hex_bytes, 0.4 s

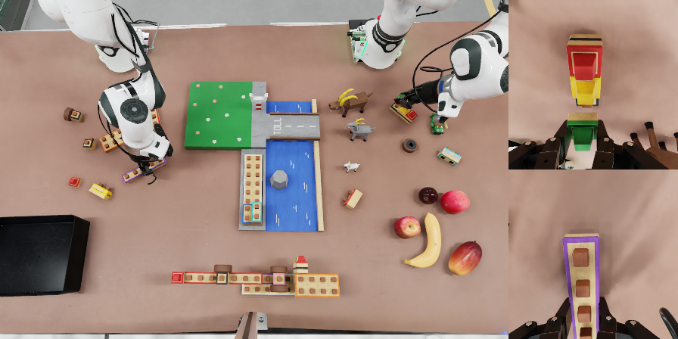R -417 1026 366, -25 96 -13, 51 2 -86, 31. L 529 984 623, -35 86 38, -74 1 -68, 31. Camera 1047, -2 94 33, 100 2 0

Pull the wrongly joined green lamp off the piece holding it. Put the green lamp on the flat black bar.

80B8097FC7FA80E804FF0800800800800800800FEC
